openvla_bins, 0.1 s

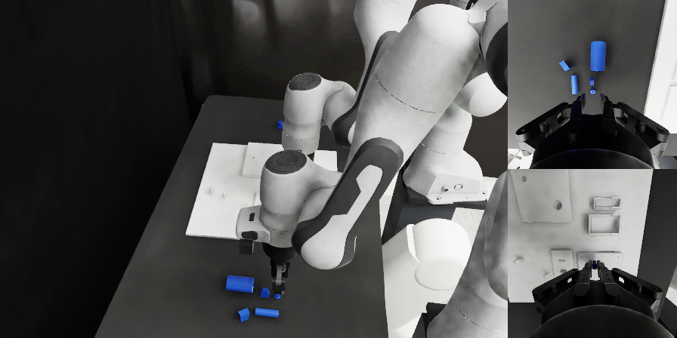R 110 60 1220, -1 77 64, 99 8 -8, 12. L 55 237 993, 0 76 64, 11 -64 76, 32. Camera 880, 0 -77 -64

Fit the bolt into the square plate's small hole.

128 126 127 128 128 128 0 128 128 128 128 128 128 96
